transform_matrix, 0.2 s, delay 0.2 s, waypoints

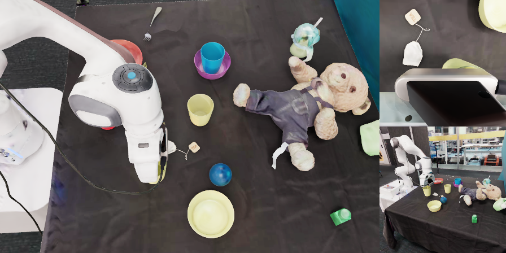R 461 -179 115, 0 -12 -99, 1 -99 12, 4. Camera 542 -483 851, 3 45 -89, 100 -6 0
matrix: 1.000 0.011 -0.001 0.461 0.011 -0.993 -0.122 -0.179 -0.003 0.122 -0.993 0.115; gripper: 0.004

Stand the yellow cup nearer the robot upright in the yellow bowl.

matrix: 1.000 0.024 0.004 0.467 0.024 -0.993 -0.118 -0.183 0.001 0.118 -0.993 0.121; gripper: 0.000
